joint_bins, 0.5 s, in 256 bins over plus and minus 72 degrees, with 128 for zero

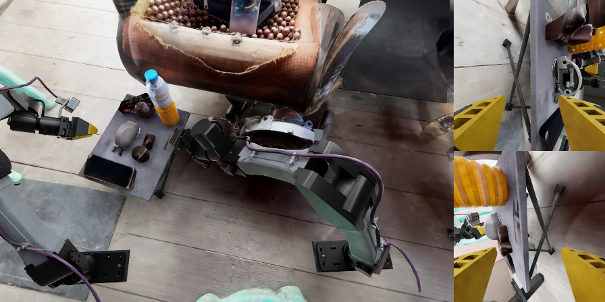R joints 52 131 83 9 -9 81, 338 109 190, 35 70 -62, -24 -58 -78, 89. L joints 25 139 105 -75 48 45, 409 424 190, 10 -77 -64, -25 -64 73, 74. Camera 64 -13 855, 36 -2 -93, -4 -100 1

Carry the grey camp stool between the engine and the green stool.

128 128 128 128 129 128 243 128 128 128 128 128 128 200
